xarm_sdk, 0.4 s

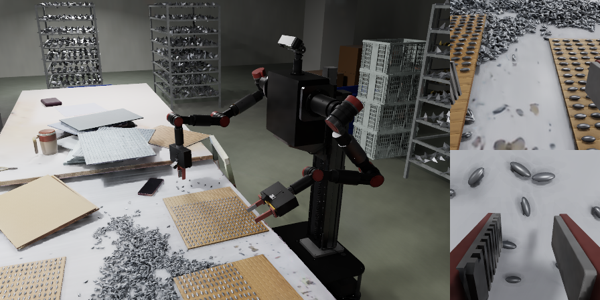R 513 -213 65, -3 -1 -100, 31 -95 0, 28. L 382 401 142, 91 0 -42, 1 -100 3, 70. Camera 938 1617 888, -32 -88 -34, -94 34 0
right.set_servo_cartesian([513.4, -213.3, 65.2, 179.8, 1.9, 18.1])
right.set_gripper_position(337)
left.set_servo_cartesian([382.1, 400.9, 142.2, 176.3, -65.2, 3.8])
left.set_gripper_position(850)

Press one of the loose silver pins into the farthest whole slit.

right.set_servo_cartesian([486.2, -209.2, 34.8, 179.9, 2.0, 6.3])
right.set_gripper_position(327)
left.set_servo_cartesian([381.1, 401.2, 139.9, 176.4, -65.2, 3.7])
